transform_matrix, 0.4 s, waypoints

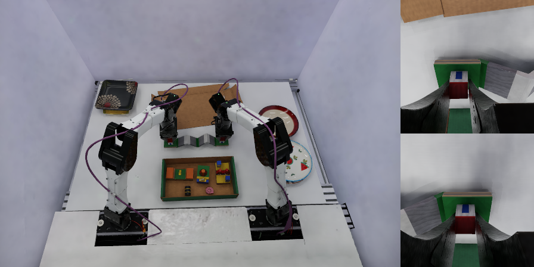R 362 -121 32, 18 1 -98, 1 -100 -1, 22. L 362 127 37, 20 0 -98, 1 -100 0, 22. Camera -158 4 953, 51 -2 -86, -3 -100 1
right matrix: 0.983 0.011 0.181 0.362 0.009 -1.000 0.011 -0.121 0.181 -0.009 -0.983 0.032; gripper: 0.022
left matrix: 0.981 0.013 0.195 0.362 0.013 -1.000 0.000 0.127 0.195 0.002 -0.981 0.037; gripper: 0.022

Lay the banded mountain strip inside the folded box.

right matrix: 0.980 0.018 0.200 0.366 0.007 -0.998 0.058 -0.101 0.201 -0.055 -0.978 0.041; gripper: 0.000
left matrix: 0.977 0.020 0.213 0.366 0.031 -0.998 -0.051 0.111 0.212 0.056 -0.976 0.046; gripper: 0.000
